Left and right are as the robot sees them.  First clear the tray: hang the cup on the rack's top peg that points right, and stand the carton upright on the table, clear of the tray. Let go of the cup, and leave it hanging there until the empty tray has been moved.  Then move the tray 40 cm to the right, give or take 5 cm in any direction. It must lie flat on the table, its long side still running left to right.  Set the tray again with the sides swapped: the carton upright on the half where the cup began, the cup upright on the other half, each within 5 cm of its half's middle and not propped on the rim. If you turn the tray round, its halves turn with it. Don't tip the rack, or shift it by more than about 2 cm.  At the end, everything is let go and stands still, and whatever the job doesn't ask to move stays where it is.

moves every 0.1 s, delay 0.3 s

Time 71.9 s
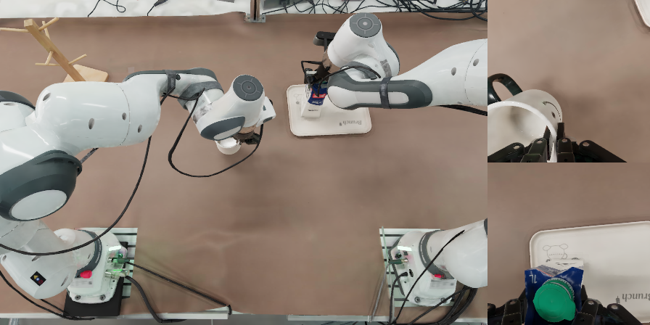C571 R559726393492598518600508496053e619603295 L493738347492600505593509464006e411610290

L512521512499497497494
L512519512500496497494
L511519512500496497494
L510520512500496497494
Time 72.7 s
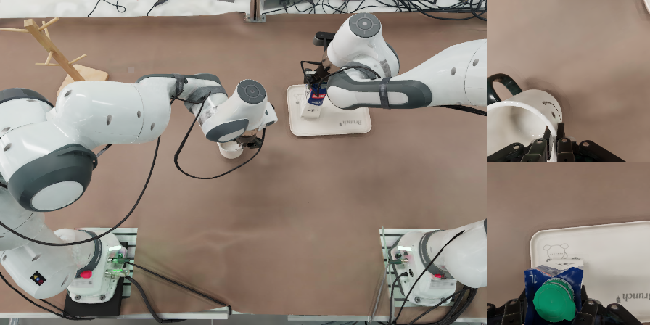C571 R559726392492598518600508496053e619603295 L494745346492600502592508463006e414613293

R502500499 L509516514501496498494
R502500499 L509513514501496498494
R502500499 L509512514501496498494
L509511514501496498494
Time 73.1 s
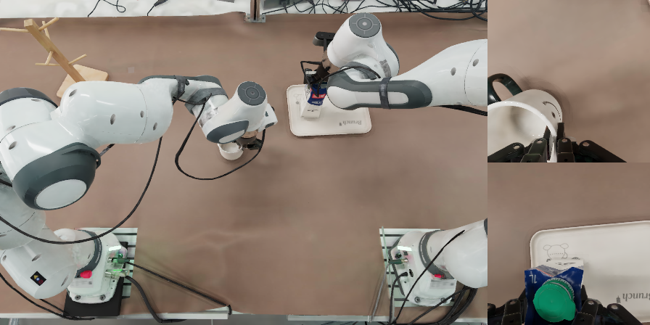C571 R559726392492598518600508496053e619603295 L494747345492600501592508463006e415614294

L509512514501496498494
L508512514501496498494
L508512514501496498494
L508512514501496498494
L508512514501496498494
L508512514501496498494
L507511512501496498494
L505509509501497499494
L503505505
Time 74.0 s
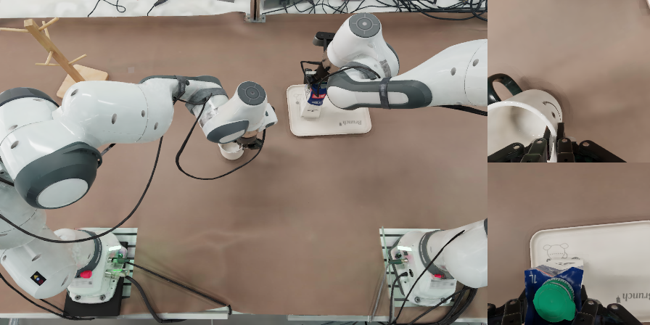C571 R559726392492598518600508496053e619603295 L495748346493600501593507463006e415615295

L502501502
hold
hold
hold
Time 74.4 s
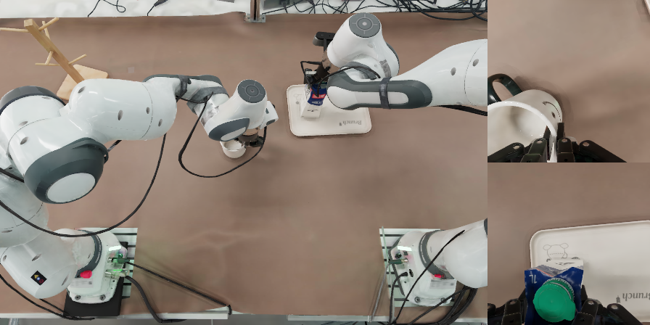C571 R559726392492598518600508496053e619603295 L497750349494600501593506465006e416617297

hold
hold
hold
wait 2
R501500500500500500532 L499501500500500501540
